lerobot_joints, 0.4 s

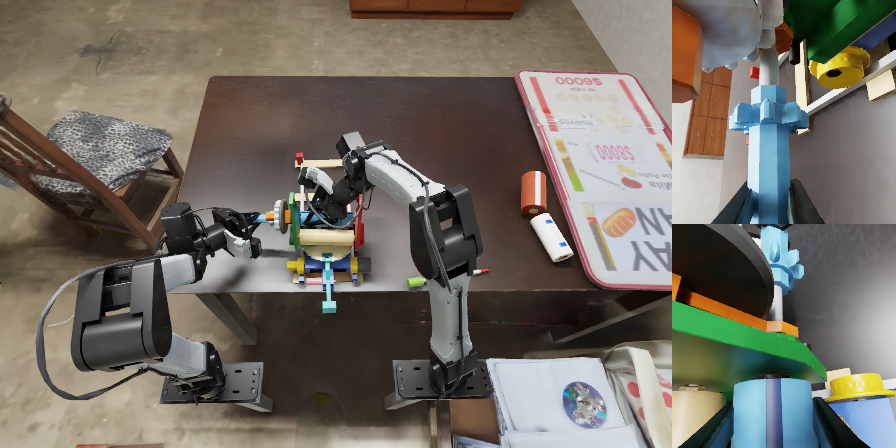R joints 24 122 98 -57 -51 -51, 349 42 126, -22 75 -62, 93 -3 -36, 36. L joints 10 88 28 28 54 96, 349 174 116, 63 -71 -31, -45 -2 -89, 17. Camera -98 -2 843, 51 -2 -86, -2 -100 2
{"right_j1.pos": 23.5, "right_j2.pos": 122.3, "right_j3.pos": 98.2, "right_j4.pos": -57.0, "right_j5.pos": -51.0, "right_j6.pos": -51.0, "right_grip.pos": 36, "left_j1.pos": 10.2, "left_j2.pos": 87.5, "left_j3.pos": 27.8, "left_j4.pos": 27.8, "left_j5.pos": 54.1, "left_j6.pos": 96.3, "left_grip.pos": 18}

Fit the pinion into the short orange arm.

{"right_j1.pos": 23.5, "right_j2.pos": 122.2, "right_j3.pos": 98.2, "right_j4.pos": -57.0, "right_j5.pos": -50.9, "right_j6.pos": -51.0, "right_grip.pos": 0, "left_j1.pos": 9.7, "left_j2.pos": 87.6, "left_j3.pos": 27.5, "left_j4.pos": 29.2, "left_j5.pos": 53.8, "left_j6.pos": 96.0, "left_grip.pos": 0}
